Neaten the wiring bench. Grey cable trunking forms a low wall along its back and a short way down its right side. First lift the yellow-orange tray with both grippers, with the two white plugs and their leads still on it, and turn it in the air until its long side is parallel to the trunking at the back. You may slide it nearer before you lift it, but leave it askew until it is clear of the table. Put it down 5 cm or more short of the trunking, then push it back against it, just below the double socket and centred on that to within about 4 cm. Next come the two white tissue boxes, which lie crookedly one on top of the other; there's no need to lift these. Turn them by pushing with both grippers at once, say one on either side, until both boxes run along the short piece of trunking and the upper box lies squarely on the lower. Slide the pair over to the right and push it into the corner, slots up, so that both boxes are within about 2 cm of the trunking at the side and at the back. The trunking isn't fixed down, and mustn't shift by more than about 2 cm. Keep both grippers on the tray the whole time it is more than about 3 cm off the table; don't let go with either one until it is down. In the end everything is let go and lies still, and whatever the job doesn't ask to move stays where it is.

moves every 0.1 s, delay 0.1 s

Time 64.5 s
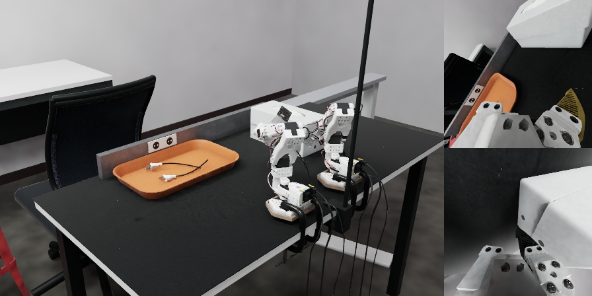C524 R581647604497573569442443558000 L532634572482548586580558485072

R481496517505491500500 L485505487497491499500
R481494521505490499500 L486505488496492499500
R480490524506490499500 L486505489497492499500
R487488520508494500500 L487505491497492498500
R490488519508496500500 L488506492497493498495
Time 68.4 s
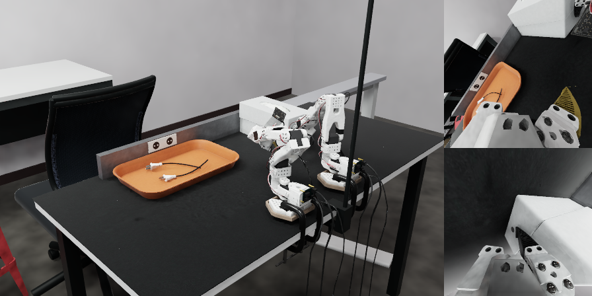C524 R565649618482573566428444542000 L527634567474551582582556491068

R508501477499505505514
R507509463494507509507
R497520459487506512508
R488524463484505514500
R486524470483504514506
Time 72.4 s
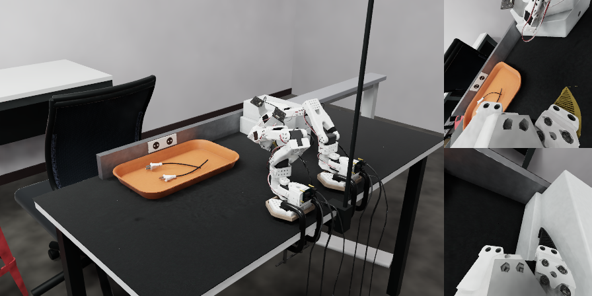C524 R533646634457561567560464572042 L527634567474551582582556491068

R523527497489505494500
R519522498491505495500
R517519498492504496500
R515517498493504496500
R513515498494503497500
R512513498495503497500
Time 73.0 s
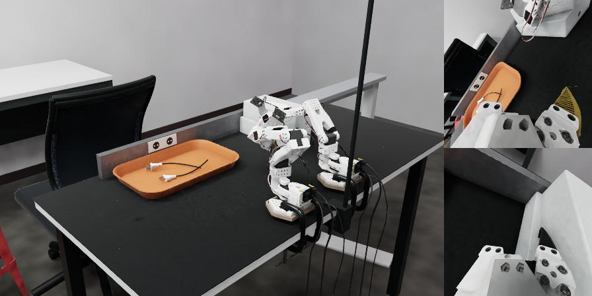C524 R533647634457561566559463572042 L527634567474551582582556491068

R510511499496502497500
R509510499496502498500
R508509499496502498500
R508509499496502498500
R508508499497502498500
R508509499497502498500
R508509499496502498500
R508509499496502498500
R508509499496502498500
R508508499497502498500
R508509499497502498500
R508509499496502498500
R508509499496502498500
R506504498496502498500
R505497497497501499500
R499489494497499499500
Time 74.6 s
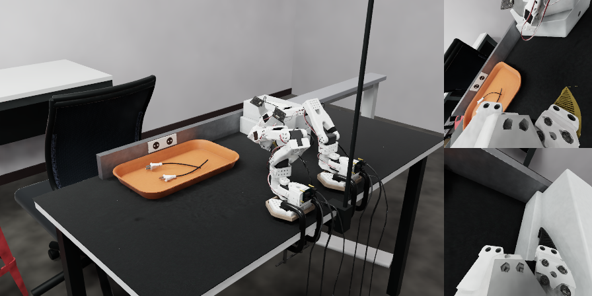C524 R534646633459565564557464573041 L527634567474551582582556491068

R494482491498498499500
R484481487501495502500
R474481484503493504500
R467482479503492507506
R460483473503491510505
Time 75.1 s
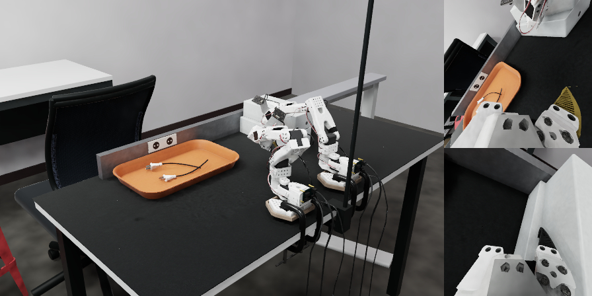C524 R537646629463572558559470575044 L527634567474551582582556491068

R454490474502493513510
R453495476501494514508
R459494480502492510500
R465499483502493508506
R466503485502494508500
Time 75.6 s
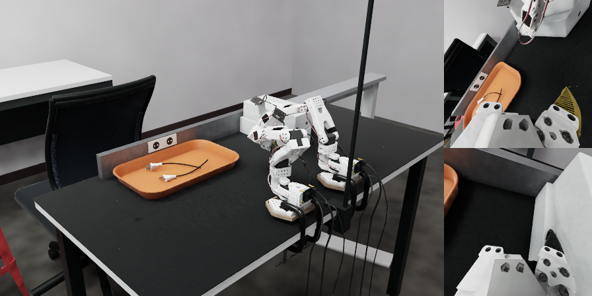C524 R531647626456568559567481572057 L527634567474551582582556491068

R467505485501493507500
R469506485500494506500
R471508484500493504500
R472507482500492502500
R473509481499492502500
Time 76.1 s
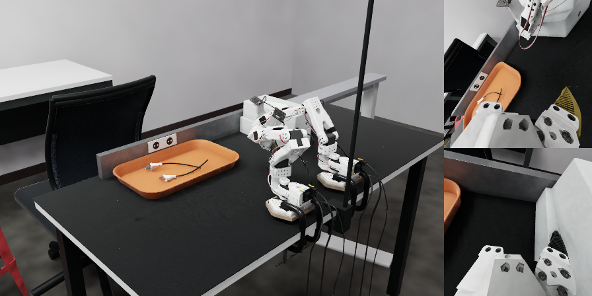C524 R528647627452563562570485570062 L527634567474551582582556491068

R473512481498493503500
R473515481497493502500
R474516480497493501500
R475515478497492500500
R476515477496492499500
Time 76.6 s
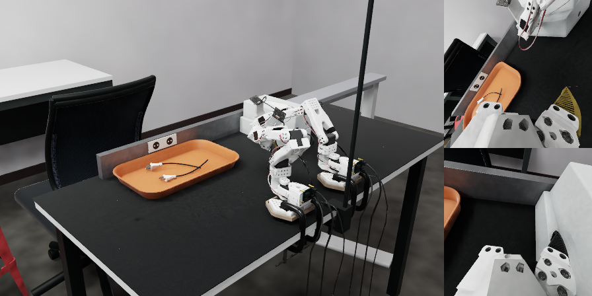C524 R527647629451560564572487568062 L527634567474551582582556491068

R477515477496492499500
R477515477497491499500
R477515477496491498500
R477515477496491498500
R479513478497492498500
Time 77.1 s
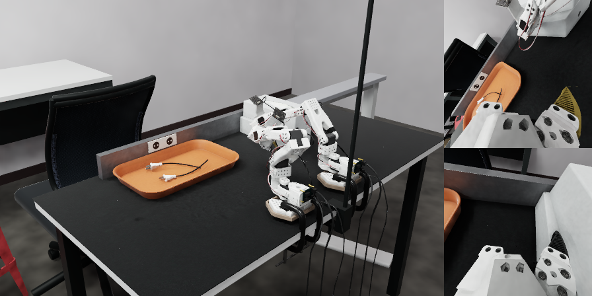C524 R527647629450559564572488568063 L527634567474551582582556491068

R479513477496492498509
R480513478496492498500
R482513480497493498500
R485512482497493498500
R488511484497494498500
